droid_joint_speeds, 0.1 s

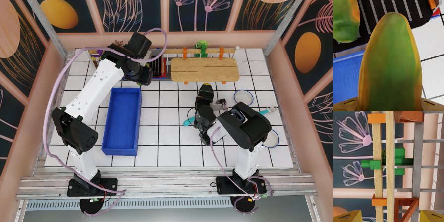R joints 35 108 28 83 47 88, 391 -177 143, 98 -20 4, 4 -1 -100, 44. L joints -32 107 117 -75 -7 -12, 377 97 249, 42 -11 -90, -31 -95 -3, 34. Camera -164 1 945, 48 0 -88, -1 -100 0

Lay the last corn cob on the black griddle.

[0.00, 0.00, 0.00, 0.00, 0.00, 0.00, 0.53, -0.08, 0.46, 0.57, -0.17, -0.23, -0.55, 0.75]
